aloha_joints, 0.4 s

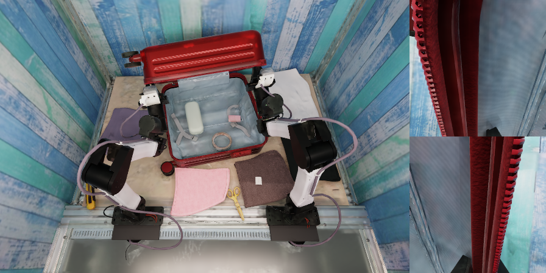R joints 18 108 56 78 5 -7, 500 -162 326, 88 18 43, 16 -98 8, 10. L joints -22 92 38 84 -31 12, 416 235 333, 88 20 43, 19 -98 8, 12. Camera -170 18 947, 50 2 -87, 0 -100 -2
[-0.379, 1.609, 0.658, 1.475, -0.535, 0.203, 0.13, 0.314, 1.891, 0.980, 1.367, 0.096, -0.129, 0.11]

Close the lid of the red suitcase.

[-0.378, 1.602, 0.667, 1.527, -0.504, 0.219, 0.05, 0.300, 1.909, 1.006, 1.400, 0.061, -0.102, 0.04]
